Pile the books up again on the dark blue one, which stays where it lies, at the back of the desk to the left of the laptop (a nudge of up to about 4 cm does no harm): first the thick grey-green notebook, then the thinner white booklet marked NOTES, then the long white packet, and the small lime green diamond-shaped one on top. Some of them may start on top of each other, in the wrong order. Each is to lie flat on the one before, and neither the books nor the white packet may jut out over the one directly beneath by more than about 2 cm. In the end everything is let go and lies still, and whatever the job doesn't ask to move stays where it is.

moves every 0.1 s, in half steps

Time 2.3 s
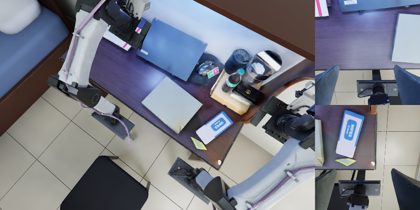C573 R592637274526589538581502441087 L476636361528587540580502440087

R489508509498500501482 L492508507499494494494
R480518518498500501482 L484518516498490488494
R461534536497502502461 L471532530496480472485
R445542550497506502470 L463536535496474461489
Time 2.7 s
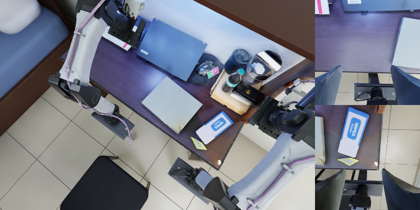C573 R587643278522591536582503443049 L471643366529587540585496448074

R427550558497510502484 L456540536495470450494
R419556565497516502500 L459542537492468442500
R414562568497518502500 L461546541492466438500
R414564572495520503500 L466544540491466436500
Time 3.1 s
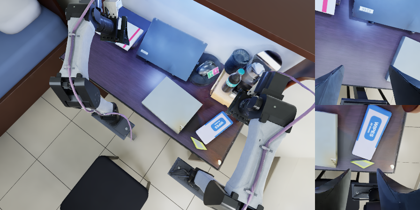C573 R572654290519593532583502445041 L459654375540580546591472470071

R418572574492522502500 L468542541493466435500
R419580581490522503500 L470542545493466435500
R418582579490522503500 L469550546487466434500
R417580580493522504500 L467554547485466433500
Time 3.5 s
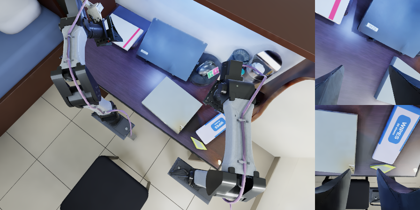C573 R557667304517595525581501442041 L450665385549567555584446490071

R415578581493520504500 L463554549485464433500
R416578583493518504500 L463550549486464432500
R420574594497518502500 L462550547484462431500
R424564605501516502500 L461550545483462429500
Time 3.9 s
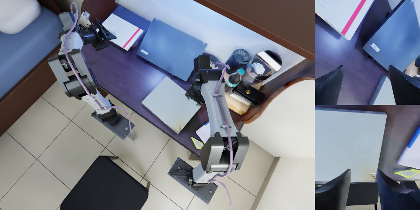C573 R544682314515598515579497438041 L442675394553555564568427506071

R456560613505514501500 L460552546481462430500
R486562616507512500500 L458554547480462429500
R519554606507510500500 L461562548479464431500
R537546596507506500500 L462568547478468434500
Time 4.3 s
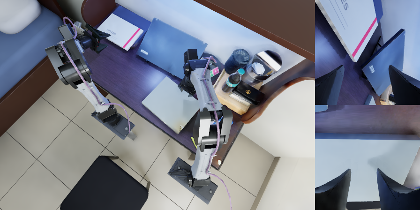C573 R538696330515598513577497436041 L433686405552541575542411520071

R544528576509506499500 L476572539479478447500
R539514561509504499500 L487572533483486462500
R521500541508500498500 L495562528491494475500
R510492529506498499500 L496552530496498484500
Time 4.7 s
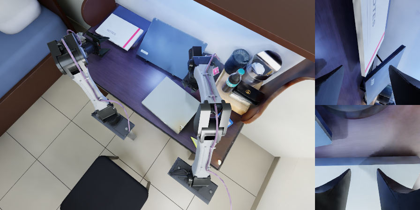C573 R544701338515598513574497433041 L429702411551538577520407532071

R507492521506498499500 L500534523499500491500
R507492517 L499516522
R506494515 L497502518
R506494515 L499502514
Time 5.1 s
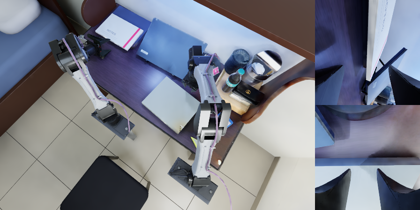C573 R544701339515598514575498434041 L429705412552536577517407533070

R506494515 L499502514
R505496509 L498502513
R505500504 L498502513
R504500502 L498502513
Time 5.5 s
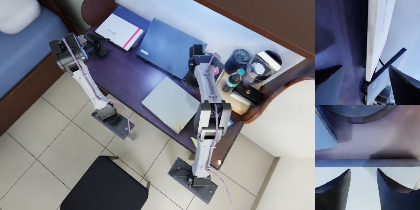C573 R544700340515598515575499434041 L429705412552536577516407532070

L499502510
L500502507
L500502504
hold
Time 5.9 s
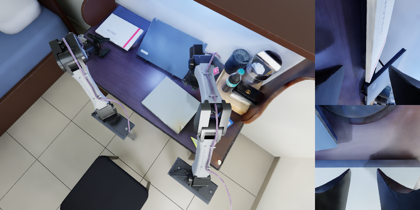C573 R544700340515598516575499434041 L429705413553535577516406531070

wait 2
R502516503 L511498515
R506530506 L519494526
R505546501 L530494545
R506558490493500500500 L536496555
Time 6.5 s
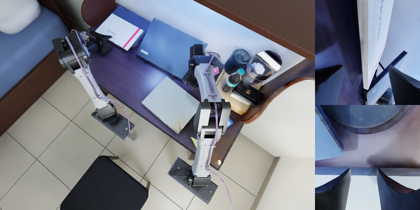C573 R545703344515597520575502434041 L432705419552536577519407530070

R499556475491500501500 L534496552
R495552466488498500500 L530496545495498496500
R483536450488500500500 L516496528495496496500
R472520440493500500500 L507496517497496495500
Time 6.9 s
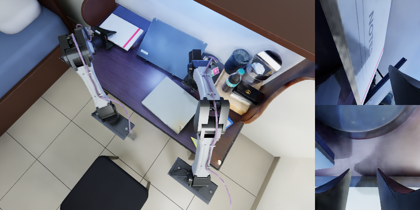C573 R545709342515597518575500434041 L437705425552536577520407530070

R463506427496502500540 L500492504497498495460
R452490419497504499540 L498486501498498497460
R440490415495504503529 L498470501500500496460
R426494407494502506508 L500456500500502496469
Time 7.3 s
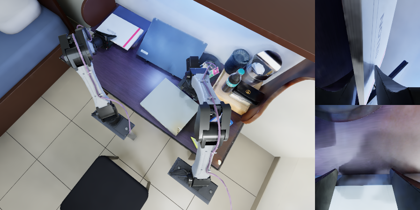C573 R544710335520596519573499431083 L437707426551538577518408533025

R421496407493502508505 L500438500502502496476
R421498407492500509500 L499428498503502498477
R430500418492500509500 L496410489503500501477
R439502426492500509500 L492398482501498502478
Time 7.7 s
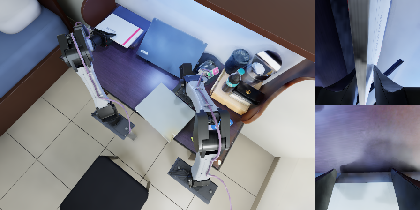C573 R538709326521596519571499430087 L437703426552539576518408536021

R450502441492498509500 L482390464499496505480
R458502450492496509500 L474390450496494509482
R462504457492496509500 L473408453499494510485
R462504457490496510500 L468426461501494509488
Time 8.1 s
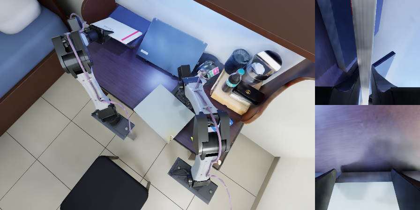C573 R536709324522596519570498429087 L436690419550546573521412542012

R462504457490496510500 L473446474503496505489
R463504459492496509500 L482452480505496501489
R466504464492496509500 L484456488506496499489
R473504474493496508500 L487456489506496499490
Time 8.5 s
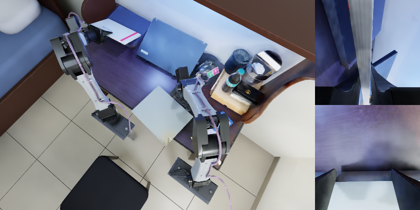C573 R533709321520596518570499429087 L435690418549548573523412542012

R484504484494496506500 L487456489506496499490
R490504487494496506500 L485454490505496497490
R490504487496496505500 L488458491508496498490
R490504487496496505500 L497462495508500498490
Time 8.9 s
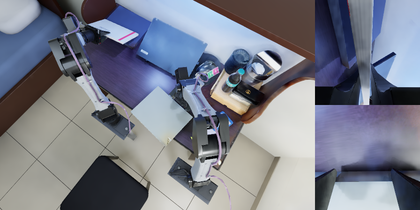C573 R533709320519596518570499429087 L432688417546549574522413544012

R490504487496496505500 L510468497508504498490
R491504489495496503500 L513476499507506496490
R492504491495496503500 L512486498505506497490
R493502492 L511492499503506498490
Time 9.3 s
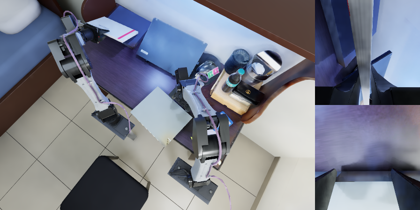C573 R532709319518597517571500429087 L432685417546547575521412542012

R496502493 L506496499
R497502495 L504498500
hold
hold
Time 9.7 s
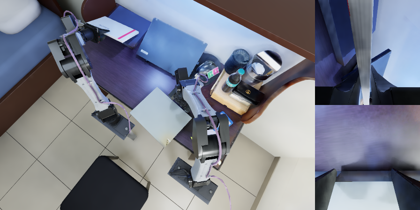C573 R531709319517597516571500429087 L433684416548546575521411541012

hold
R510496510 L492500491
R520490519 L487500477
R529460530 L475500452498498501490
R539432544 L460502433
R547410547510494497500 L446504409
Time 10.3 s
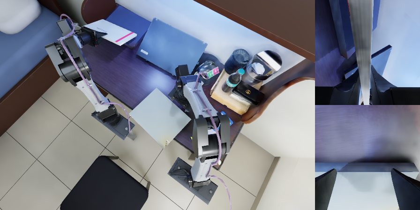C573 R530703317513599510574497433087 L429683409547547575519412543012

R557400543517490493500 L441508393500500504490
R572414514520474491472 L447514378
R578418492526460490472 L453516373505504504490
R583430464525448488484 L466524372509508504490
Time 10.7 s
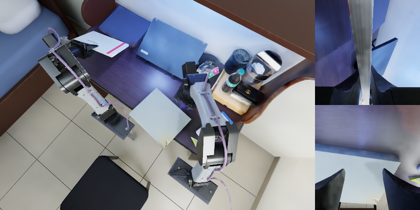C573 R533695314508599512582500443060 L420684391544549576517413546012

R582446453523440487500 L474528374511510503490
R579462448520436486500 L486534379515512503490
R576466447518434487500 L493536382520512502490
R567470452521434488500 L499536385523512503490
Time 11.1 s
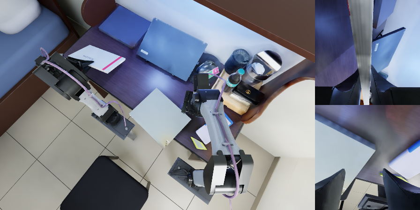C573 R541690298500598521597504478059 L415689367544547576514412546012

R561472458521432488500 L501536389525514504490
R553480463521432488500 L498540409528514505490
R547484466520432491500 L495550427528512505490
R539492468520432491500 L494550453528510505490
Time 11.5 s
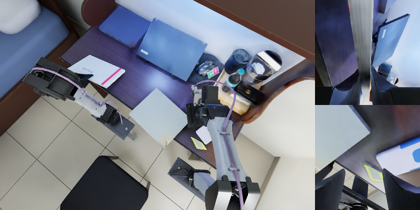C573 R544689288491597524599507511059 L414694352547542578514410540012

R533494469518432492500 L495544471527508503490
R529498470518432492500 L495542482522504499490
R526500469517434493500 L491540489518502495490
R525502467518434495500 L492540493511498491514
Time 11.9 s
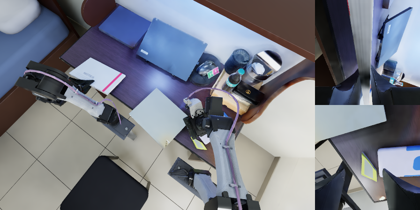C573 R544691277477595522586509550059 L413701348549535580516406531012

R524502470519434494500 L493544495507498492500
R523502471519434494500 L495550496503500494525
R522502474519434494500 L500554496500500493513
R518520476518444492500 L501548490498500492539
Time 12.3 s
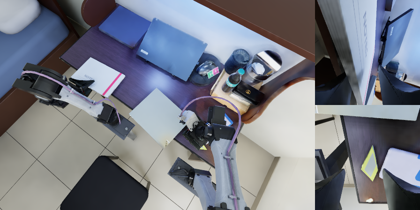C573 R543693268467593516563509577059 L412707348548532582517405527045

R515536478518454492500 L502542487497500490532
R514538485514474492500 L504534486495502491518
R516530500513488490500 L503528489496502493500
R522512515513498490500 L504522491496502493500
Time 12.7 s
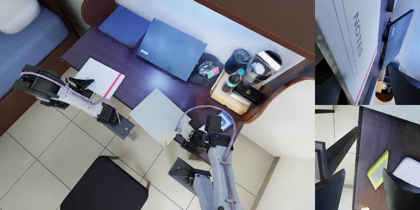C573 R541700261463592512548508587059 L412708348547531582516405527070

R524500518510504490500 L506522490495502491500
R527494524510506490500 L506522490495502491500
R528492525510508490500 L506522490495502491500
R527494524510508490500 L509518492495502491500
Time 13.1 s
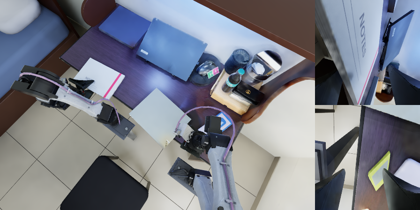C573 R541701261462592512547508588059 L411710347547531583515405527070

R527494524509508488500 L509512492494504494500
R525494516506506490500 L506508494496504498500
R522494510504506491500 L504506495
R516494512503504494500 L502504496
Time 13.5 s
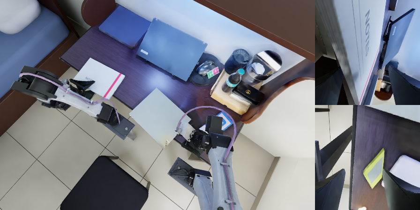C573 R543701262465593515549504587059 L412711347549531582513405528070

R510494510504502495500
R505494509
R502492508
R502492508
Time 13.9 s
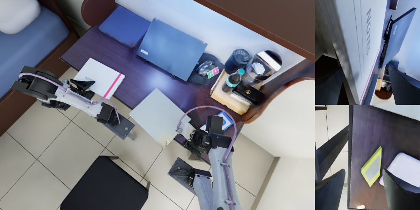C573 R544701263467593516549502587059 L412711346550531581514405528070

R501494506
hold
hold
hold
R498516501 L492500486
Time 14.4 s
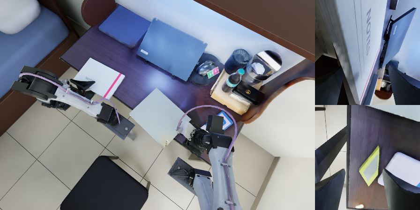C573 R544700264468593518549501587059 L412711346550531581513405529070

R499534503 L486500471
R501550495 L471504450
R501568474488502502500 L463506431502502508500
R507562464486500503500 L467492438502502512500
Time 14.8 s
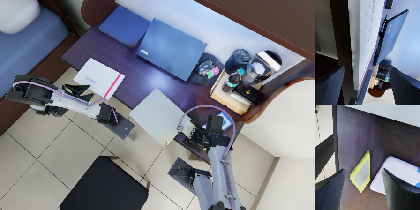C573 R546705267469592522551497586059 L407709338548529583506405530070

R510550462486500503500 L478478453502502515500
R513536463490496503500 L495442475500500516500
R511528464493496504500 L503410489497498515500
R504524468493494504500 L520404507492514523500
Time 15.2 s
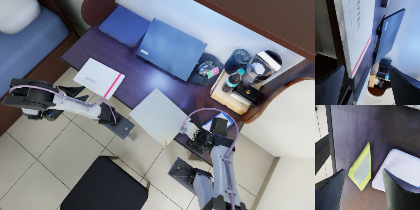C573 R550708265470593522553497585059 L405702334546530584509405530070

R493522472491494505500 L545418518486528524500
R487520473491494505469 L567446528478544522505
R484520472490496506469 L576460532474552519505
R484520472490496506483 L579470529471554519500
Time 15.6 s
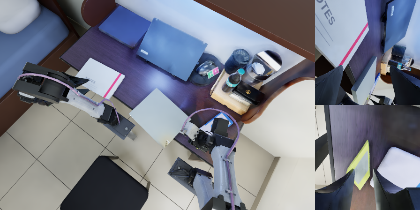C573 R551708265470593522552496586029 L412691338556543571530410531074

R484520472490496506500 L574472525471554521500
R488516479492496507500 L567472521469552527500
R489512485494498506500 L565472518470552529500
R489496485494498506500 L569476511471550530500
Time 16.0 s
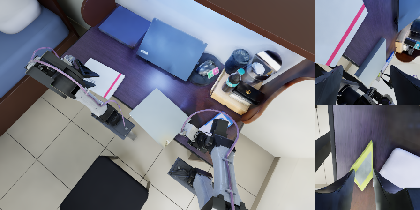C573 R550709264469593521550497586029 L425687343570560539553420528075

R489480485494500506500 L570480506470548531500
R496462493496512505500 L572484498470548533500
R510442522504526500500 L572486493471546535500
R525428548510548497500 L573488486472546536500
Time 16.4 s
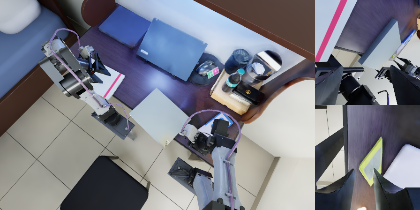C573 R549705261468593517554503584029 L438685343567574507572433518075

R533426553507566496500 L572490482473546538500
R542442550503584498500 L572492477477544541500
R550458547501594497500 L568492475481544543500
R558476545499600498500 L564492470487542546500
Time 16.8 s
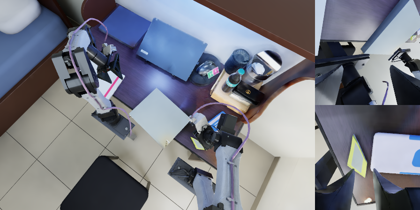C573 R554698269477593529581502559029 L451685340551583478585448500075

R564486547499602498500 L561492470491542549500
R565492546497604499500 L556492465498540549500
R567492545499606498500 L552492466503540549500
R569490548501606497500 L548492463510538550500
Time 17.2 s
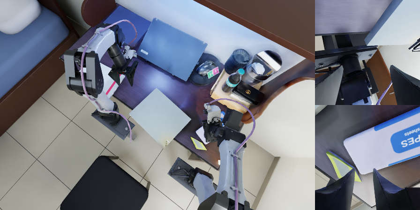C573 R562699276493594535599502515029 L462685334522590463591467474075

R571490547501606497500 L545492463516540548500
R572490549501606497500 L542490460524540546500
R573490548502606496500 L540490461529538543500
R570488545503598494500 L537490460536538539500
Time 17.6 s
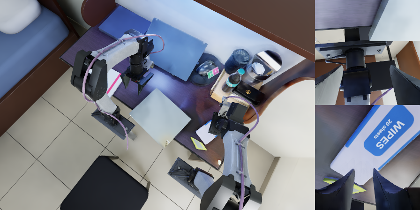C573 R570701282508595531594503467029 L471684325490594467584490446075

R566488543505590493500 L535490461540538537500
R556486537506574490500 L533490461546538531500
R548484532506558490500 L534490462549538525500
R537482525507540492500 L531492462552538519500
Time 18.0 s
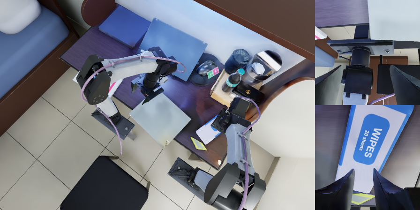C573 R575702286518595525580501439029 L477684316468594489564513424075

R531482522507526492500 L531492462554538513500
R527482519507516492500 L529492458555540508500
R524482518506512490500 L528492456555540503500
R524482518506510490500 L530494455555540496500
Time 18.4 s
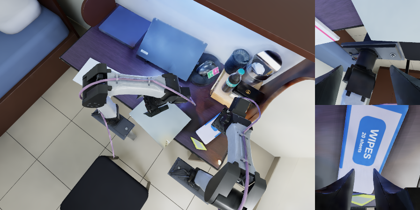C573 R576702286519595525576501435029 L482683308464592517541532414075

R524482518506510490500 L530494455554540490500
R519486517505508493500 L529494454553540484500
R512492509502504496500 L526496453551542480500
R506498503 L524498454549542477500
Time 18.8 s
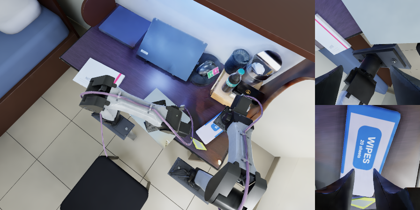C573 R579700288524594526574500432029 L486683297478584549514552416075

L521502456549544477500
L514506460548546475500
L509510460548546475500
L502514464547548478500
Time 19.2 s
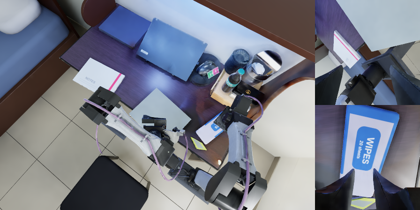C573 R579700288524594526573500432029 L487684287501573568496568427075

L497518467547548478500
L494522469546550476500
L492522470543550475500
L491524468542552476500
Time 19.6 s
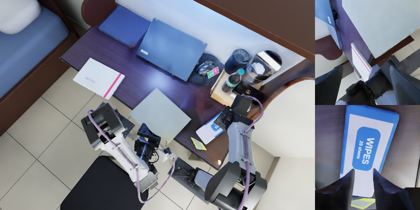C573 R579700288524594526573500432029 L485689279525555579481583448075

L493524467540554477500
L495538471538550478500
L498552473534546478500
L505574488523532480500
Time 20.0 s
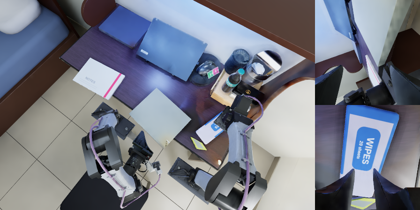C573 R579700288524594526573500432029 L483694274546538580474592472075

L511590499511520482500
L512572509505510485500
L511550512503506489500
L509524508501506490500
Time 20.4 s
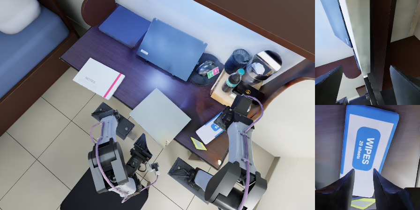C573 R579700288524594526573500432029 L484708274552532579476595478075

L506508506499506491500
L506502506499504491500
L506502506498504492500
L506502506498504492500
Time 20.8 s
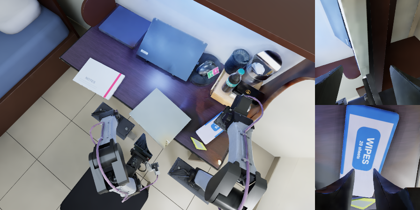C573 R579700288524594526573500432029 L484709274553531579476595478075

L506502506498504492500
L505498504499504494500
L504498502
hold
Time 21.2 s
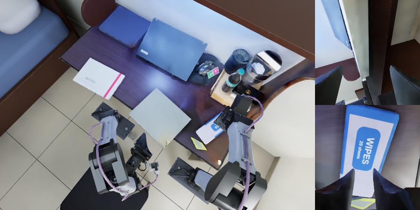C573 R579700288524594526573500432029 L485709275555530578478595479075

hold
hold
hold
L507500508
L513500518
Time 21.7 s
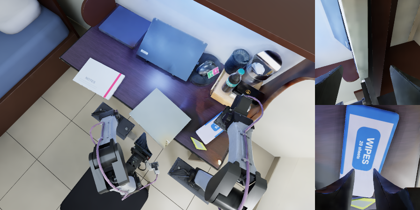C573 R579700288524594526574500432029 L485710275555530578480595478075

L526496533
L535490540
L541486543
L543486542505506504500
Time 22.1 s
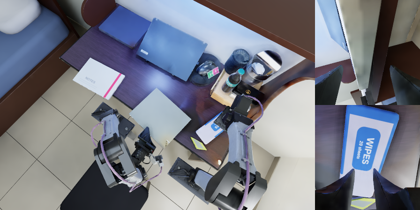C573 R579700288524594526574500432029 L489711282553531579481595475075

L537484536507506505500
L532484528507508505500
L521480513505508504460
L514474504505506504460
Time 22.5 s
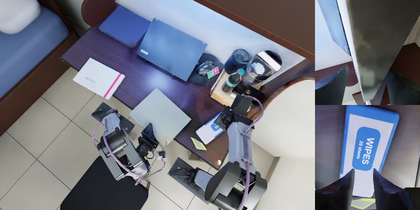C573 R579700288524594526574500432029 L493710288554530578481595476047

L509470499505504504460
L508466498504504502465
L509454499501502502467
L509446499501502502467
